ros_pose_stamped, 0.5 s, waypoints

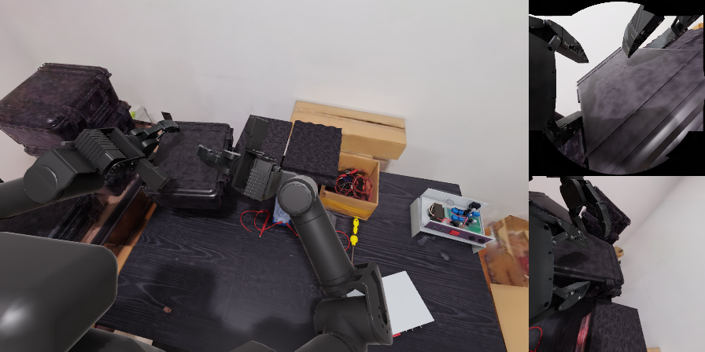R 533 5 315, 55 72 -42, 41 -67 -62, 80. L 541 149 323, 77 -6 -64, -49 59 -64, 108. Camera 89 -242 861, 58 13 -81, 21 -98 0
right_pose: {position: {x: 0.5332, y: 0.0053, z: 0.3154}, orientation: {x: -0.840, y: -0.073, z: -0.360, w: 0.400}}
right_gripper: {position: 0.0802}
left_pose: {position: {x: 0.5408, y: 0.1495, z: 0.3231}, orientation: {x: -0.395, y: 0.815, z: -0.216, w: 0.365}}
left_gripper: {position: 0.1080}

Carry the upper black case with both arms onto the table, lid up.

right_pose: {position: {x: 0.4321, y: -0.0953, z: 0.2999}, orientation: {x: -0.831, y: 0.047, z: -0.423, w: 0.358}}
right_gripper: {position: 0.0752}
left_pose: {position: {x: 0.4871, y: 0.0097, z: 0.3061}, orientation: {x: -0.246, y: 0.872, z: -0.288, w: 0.310}}
